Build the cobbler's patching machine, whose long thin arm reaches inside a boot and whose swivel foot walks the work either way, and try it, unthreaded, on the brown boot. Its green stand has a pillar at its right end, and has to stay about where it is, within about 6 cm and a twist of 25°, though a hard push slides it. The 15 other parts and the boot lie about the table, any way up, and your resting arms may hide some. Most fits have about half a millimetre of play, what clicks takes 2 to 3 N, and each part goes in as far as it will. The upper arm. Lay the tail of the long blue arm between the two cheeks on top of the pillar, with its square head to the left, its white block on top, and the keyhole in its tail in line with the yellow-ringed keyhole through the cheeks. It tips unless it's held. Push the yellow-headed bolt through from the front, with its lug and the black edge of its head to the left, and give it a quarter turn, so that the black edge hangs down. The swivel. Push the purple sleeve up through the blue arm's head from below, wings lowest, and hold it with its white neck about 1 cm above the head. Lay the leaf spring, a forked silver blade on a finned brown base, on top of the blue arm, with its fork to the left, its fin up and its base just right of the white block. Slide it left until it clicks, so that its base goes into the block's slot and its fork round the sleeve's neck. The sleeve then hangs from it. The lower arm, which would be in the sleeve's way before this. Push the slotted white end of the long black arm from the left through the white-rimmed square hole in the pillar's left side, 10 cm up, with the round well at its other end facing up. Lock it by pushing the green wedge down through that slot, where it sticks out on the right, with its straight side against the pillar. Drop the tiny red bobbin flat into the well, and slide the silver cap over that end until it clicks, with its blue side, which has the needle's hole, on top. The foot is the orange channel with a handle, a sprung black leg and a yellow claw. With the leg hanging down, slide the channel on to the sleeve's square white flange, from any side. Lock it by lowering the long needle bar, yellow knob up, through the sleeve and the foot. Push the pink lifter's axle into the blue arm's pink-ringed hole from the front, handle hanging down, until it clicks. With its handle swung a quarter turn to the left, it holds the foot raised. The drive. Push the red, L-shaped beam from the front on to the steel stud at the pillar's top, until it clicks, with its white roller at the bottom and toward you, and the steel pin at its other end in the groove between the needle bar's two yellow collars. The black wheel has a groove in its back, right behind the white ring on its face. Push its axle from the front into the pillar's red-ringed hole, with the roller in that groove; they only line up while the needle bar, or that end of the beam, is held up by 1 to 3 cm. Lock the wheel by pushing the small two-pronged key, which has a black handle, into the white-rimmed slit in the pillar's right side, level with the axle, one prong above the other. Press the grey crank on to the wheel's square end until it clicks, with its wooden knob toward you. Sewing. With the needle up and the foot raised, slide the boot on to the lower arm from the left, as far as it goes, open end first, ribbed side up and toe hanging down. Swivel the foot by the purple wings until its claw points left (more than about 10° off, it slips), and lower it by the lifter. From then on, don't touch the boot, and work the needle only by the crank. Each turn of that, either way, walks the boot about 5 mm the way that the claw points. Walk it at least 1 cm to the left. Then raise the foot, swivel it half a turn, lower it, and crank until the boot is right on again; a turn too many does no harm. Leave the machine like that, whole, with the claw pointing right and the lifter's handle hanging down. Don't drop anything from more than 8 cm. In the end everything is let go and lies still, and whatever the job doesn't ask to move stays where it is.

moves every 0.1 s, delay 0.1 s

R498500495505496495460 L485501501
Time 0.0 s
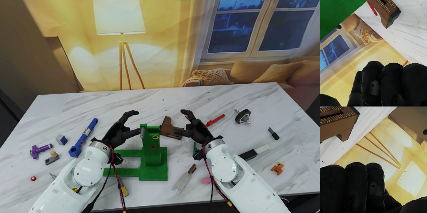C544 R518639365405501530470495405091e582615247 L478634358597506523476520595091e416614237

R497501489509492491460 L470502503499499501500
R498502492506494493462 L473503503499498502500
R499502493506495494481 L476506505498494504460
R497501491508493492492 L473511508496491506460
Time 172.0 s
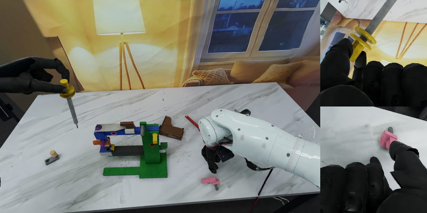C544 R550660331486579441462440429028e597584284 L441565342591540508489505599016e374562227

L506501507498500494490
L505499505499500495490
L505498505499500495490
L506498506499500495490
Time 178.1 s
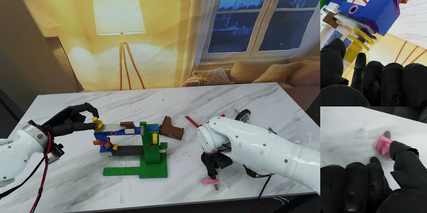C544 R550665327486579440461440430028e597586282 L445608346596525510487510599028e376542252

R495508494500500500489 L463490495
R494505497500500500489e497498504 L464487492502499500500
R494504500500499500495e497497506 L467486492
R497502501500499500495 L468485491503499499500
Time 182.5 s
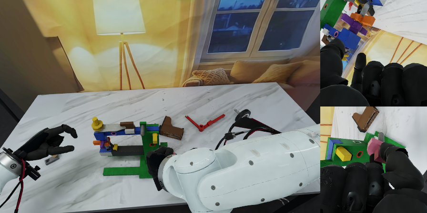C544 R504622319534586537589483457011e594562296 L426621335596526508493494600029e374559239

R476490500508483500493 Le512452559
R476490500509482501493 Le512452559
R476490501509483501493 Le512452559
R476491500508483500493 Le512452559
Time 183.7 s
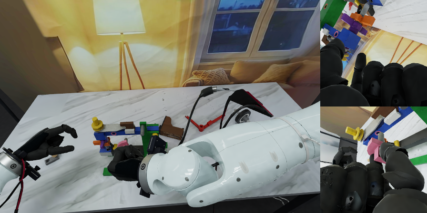C544 R472610321488562578598493521011e586556301 L426621335596526508493494600029e374559239

R479516510505502503493 Le512452559
R484517512504507504493 Le512452559
R487518509502507504493 Le512452559
R489515507502506503493 Le512452559
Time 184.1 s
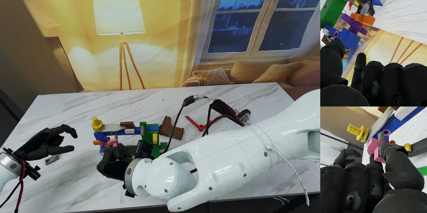C544 R463616325488554583599498515011e575563304 L426621335596526508493494600029e374559239

R493511505502504502493 Le512452559
R494509503501503502493 Le512452559
R495508504501504502493 Le512452559
R495507504501504501493 Le512452559
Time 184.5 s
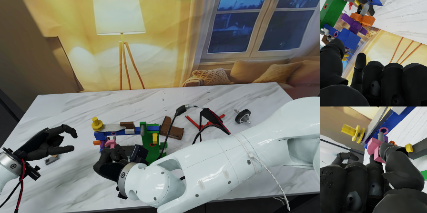C544 R460619328492552585600500509011e570568304 L426621335596526508493494600029e374559239

R495506503500503501493 Le512452559
R495505504501502502493 Le512452559
R495505504501503502493 Le512452559
R497506503 Le512452559
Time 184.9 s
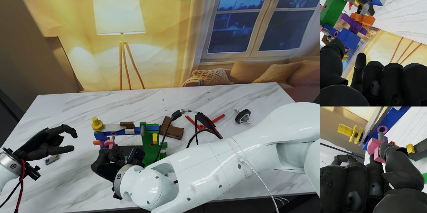C544 R459621329494550586600502505011e568571304 L426621335596526508493494600029e374559239

R498503501 Le512452559
Le512452559
Le512452559
Le512452559
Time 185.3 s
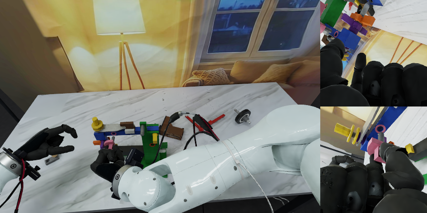C544 R458622329495550586600502505011e566572304 L426621335596526508493494600029e374559239

R500500504500499500493
R500500507499498500493
R501498510
R502498509500499499493
R501498507
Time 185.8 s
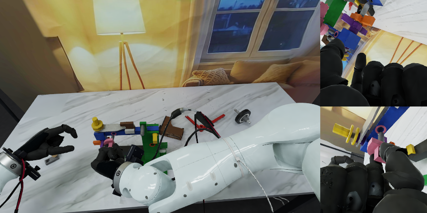C544 R458622331493551585600502507011e567571304 L426621335596526508493494600029e374559239

R502499508
R502500508
R502499508
R502499506
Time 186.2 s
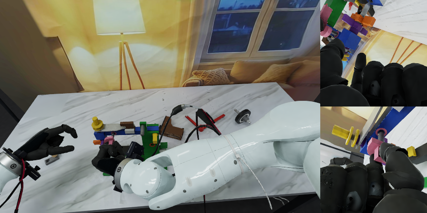C544 R457622333492552585600501508011e567570304 L426621335596526508493494600029e374559239

R502499505
R503499505
R502499505
R502499505
R502499505
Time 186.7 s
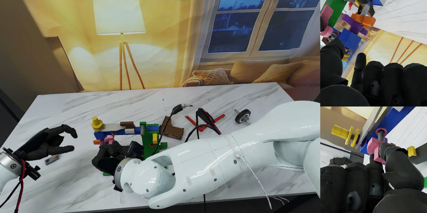C544 R457622334492552585600501508011e567570304 L426621335596526508493494600029e374559239

R501499501
R501499501
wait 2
R501499505
R501500509
R501500509
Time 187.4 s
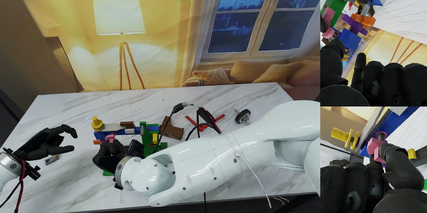C544 R458622335492551585600501508011e567570304 L426621335596526508493494600029e374559239

R501500507
R501500507
R500500508
R500500507
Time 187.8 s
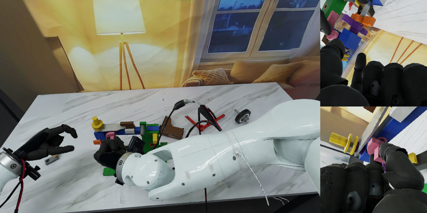C544 R458622338492551585600501508011e568569304 L426621335596526508493494600029e374559239

R501500506
R500501504
R500501502
R500500502
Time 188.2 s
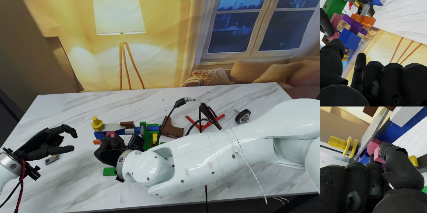C544 R458622339492551585600501508011e568569304 L426621335596526508493494600029e374559239

R501500502
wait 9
R500500501500500500514
R500500500500500500509
R501496500500500500516
R500492498500500500511
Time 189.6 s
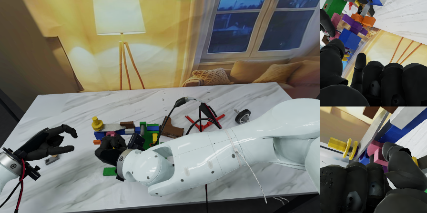C544 R458622340493551585600501508019e568568304 L426621335596526508493494600029e374559239

R500485486500500500506
R499479473
R500468484499502506514
R504459502499505511514
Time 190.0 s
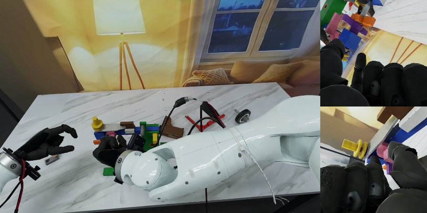C544 R459614335494551586600503505031e570566305 L426621335596526508493494600029e374559239

R508451522500508513508
R508452528499508514500
R509450532500509514500
R509451532500510514500
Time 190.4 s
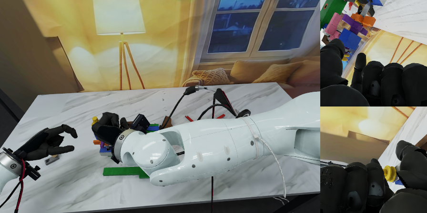C544 R463595347496551586597522491038e574564304 L426621335596526508493494600029e374559239

R512455532499511514500e504502498
R515459533498511515500e504505498
R521475528496512513500
R524487522495512512500
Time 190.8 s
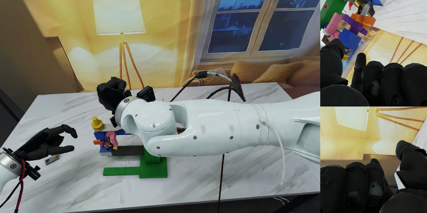C544 R470578361501553585588540474038e577564303 L426621335596526508493494600029e374559239

R518496513496508508500
R520503511495508507500
R525509511494510508500
R524510510494509507500
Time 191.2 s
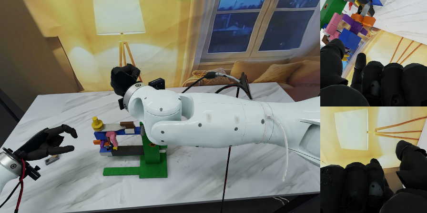C544 R478578368506559581579546461038e579566302 L426621335596526508493494600029e374559239

R523514507494508506500
R526516507494509506500
R527519507493509506500
R527519507493509506500
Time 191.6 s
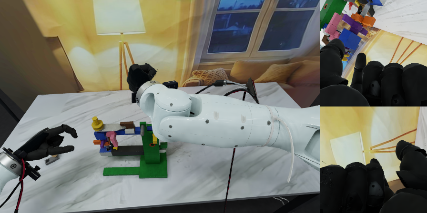C544 R491583373512567573567549444038e583569300 L426621335596526508493494600029e374559239

R528519507493509507500
R528518507493509507500
R528518507493510506500
R527518507493510506500e506512492
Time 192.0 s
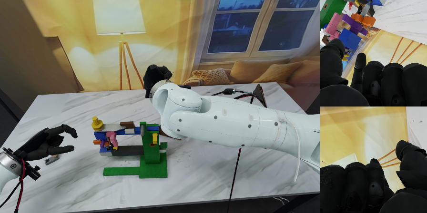C544 R503590378516575564554548430038e586572297 L426621335596526508493494600029e374559239

R526518507494509506500e506512492
R527519508493509507500
R528519508493510507500
R528517508494510506500
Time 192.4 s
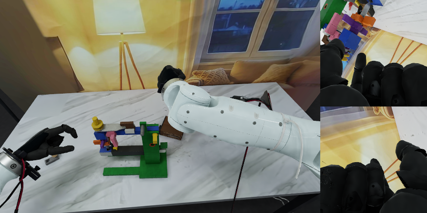C544 R515596382518582554538545419038e589575295 L426621335596526508493494600029e374559239

R527518508494509506500
R528518508493509507500
R528518508493509507500
R527518508494510506500
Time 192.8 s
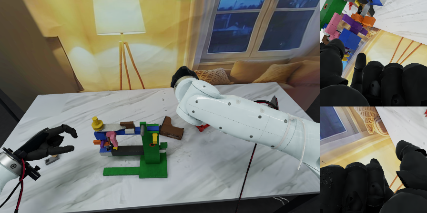C544 R528603386518588543523539411038e591576293 L426621335596526508493494600029e374559239

R527520508494510506500
R526521508493509506500
R524524507494509506500
R521527505494509506500
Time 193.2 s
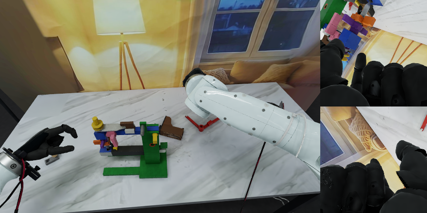C544 R539610391516593533506532405038e591578292 L426621335596526508493494600029e374559239

R519531504493508506500
R510521502496505504500
R506524500496504503500
R502532499495504504500
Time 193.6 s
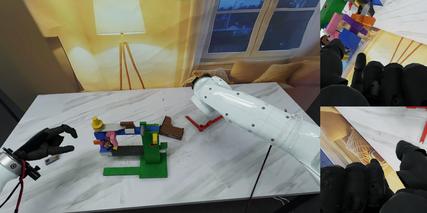C544 R546619392514596525496526403038e590580291 L426621335596526508493494600029e374559239

R505539498494505504500
R502527498496503503500
R498528496497502502500
R496533496497502502500
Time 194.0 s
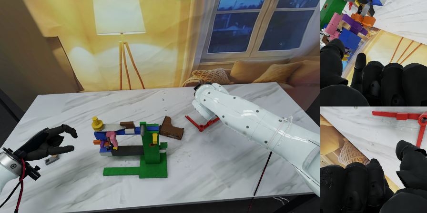C544 R549630392512598518488519403038e588583291 L426621335596526508493494600030e374559239

R496541493495502502500
R496530494497501502500
R495528495497501502500
R494529496497501502500
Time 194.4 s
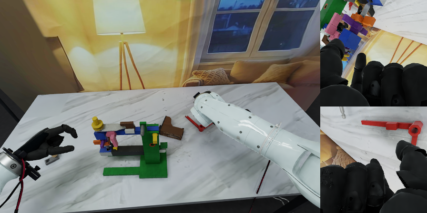C544 R550643391510599513484514402038e584587290 L426621335596526508493494600030e374559239

R494529495497501502500
R495523495497501502500
R495518496
R494514497499500501500
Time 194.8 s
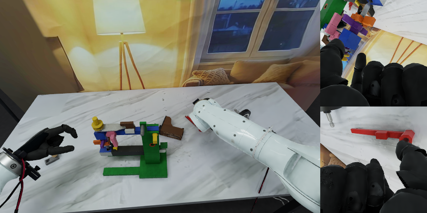C544 R551652390509599509481511402038e581589290 L426621335596526508493494600030e374559239

R494513497
R494511498499500501500
R494510497
R493509498499500502500
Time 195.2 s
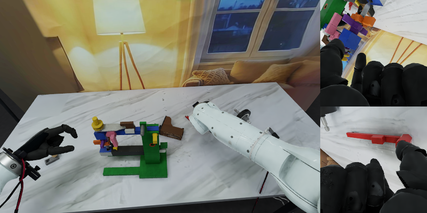C544 R551656390509599508480509403038e579591290 L426621335596526508493494600030e374559239

R494510498
R494509498
R494506497
R493503498
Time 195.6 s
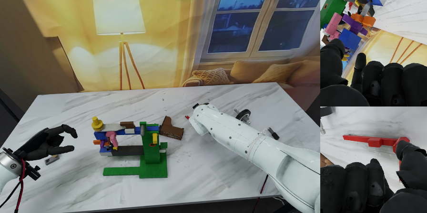C544 R551659389508599507479508403038e578591290 L426621335596526508493494600030e374559239

R493502499
R493502499
R493501499
R493501498
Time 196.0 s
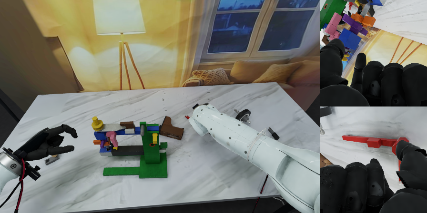C544 R551659389508599507479509403038e578591290 L426621335596526508493494600030e374559239

R495501499
R497501499
hold
hold
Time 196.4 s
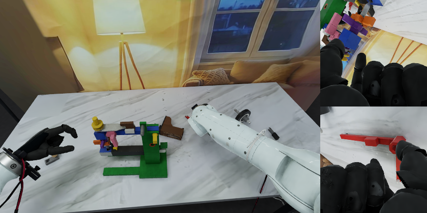C544 R549659389507599507480508402038e578592290 L426621335596526508493494600030e374559239

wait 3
R501509501
R502517502
R502515500
R502512500
R501511501
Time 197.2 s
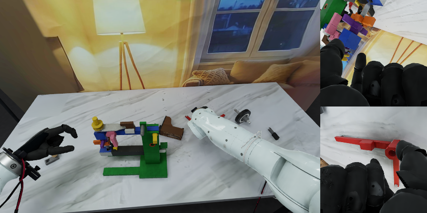C544 R550664390507599507480509402038e575593290 L426621335596526508493494600030e374559239

R502510500
R502509500
R501508500
R501509500
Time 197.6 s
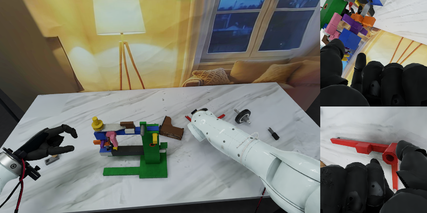C544 R550667390507599507480509402038e573594290 L426621335596526508493494600030e374559239

R501506500
R498505501499500500489
R495504501500500500489
R495501502500500500488
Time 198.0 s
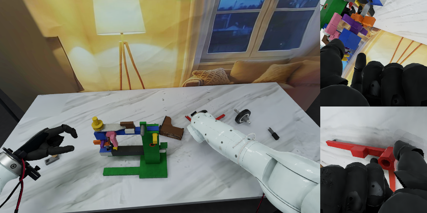C544 R550670390507600507480508402032e571594290 L426621335596526508493494600030e374559239

R498500502500500500494
R500499502500500500477
R501499501500500500479
R501499501500500500480
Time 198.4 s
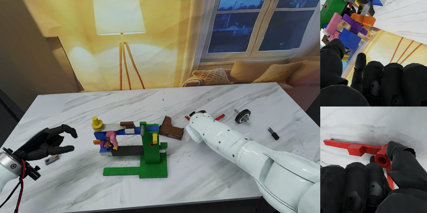C544 R548670390507600506480508402023e570594290 L426621335596526508493494600030e374559239

R501499501500500500480
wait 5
R500484500
R500468500
R499456488502498506490
R499455474501497511490
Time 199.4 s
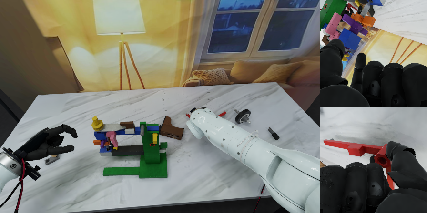C544 R549662389506600506479507402023e576593289 L426621335596526508493494600030e374559239

R501460459500496516490
R499463453500496519490
R501464450500496519490
R501464450500495518490
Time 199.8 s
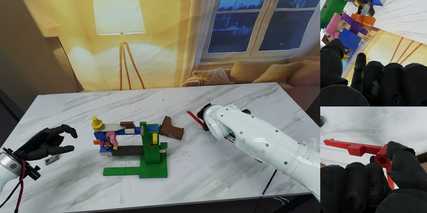C544 R549645371478598503484500401023e601588275 L426621335596526508493494600030e374559239

R501464450500495518490
R502465449500496518490
R503465449500496518490
R503466449500495518490
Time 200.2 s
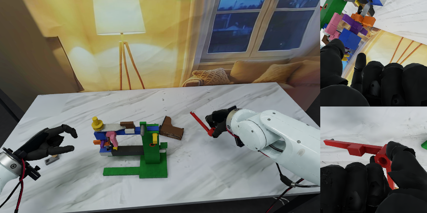C544 R549632353455589500490495401023e616579260 L426621335596526508493494600030e374559239

R503467450500496517490
R503468449499496517490
R500473454497498517490
R499479460495500516490
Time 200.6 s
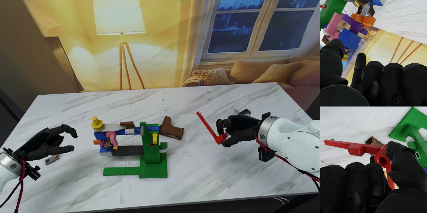C544 R549615332428570496497491400023e627552244 L426621335596526508493494600030e374559239

R495486469494503515490
R493490475492506515490
R488493483491507515490
R487495489491508515490
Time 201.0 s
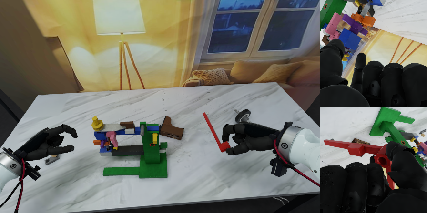C544 R547609323414551496493479402023e627536241 L426621335596526508493494600030e374559239

R484497495491510515490e501503503
R483499497491510514490
R482501498490510513490
R482501499490510514490
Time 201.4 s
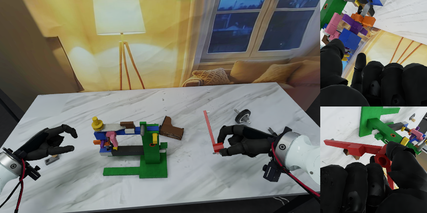C544 R542608322406535503485465407023e627537241 L426621335596526508493494600030e374559239

R481500500490510514490
R482501500490510514490
R481501499490510514490
R481501499490510514490
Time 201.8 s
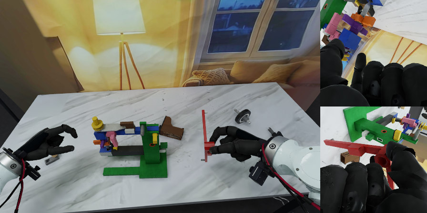C544 R534608323402515516478447418023e628546243 L426621335596526508493494600030e374559239

R481501499490510514490
R481501499490510514490
R481501498489510514490
R481501498489510514490
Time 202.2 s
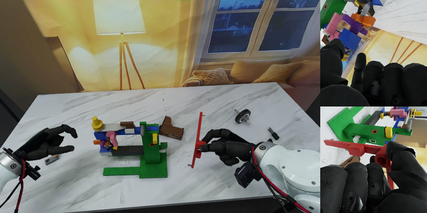C544 R529608323404502528478433429023e627555244 L426621335596526508493494600030e374559239

R481501499490510514490
R480501499490510515490
R480501498490510515490
R481500498490510514490
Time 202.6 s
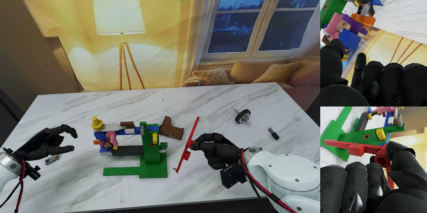C544 R521608323412488545483418445023e625568245 L426621335596526508493494600030e374559239

R481500499490510514490
R480500499490510515490
R480500499489510515490
R480500498489510515490
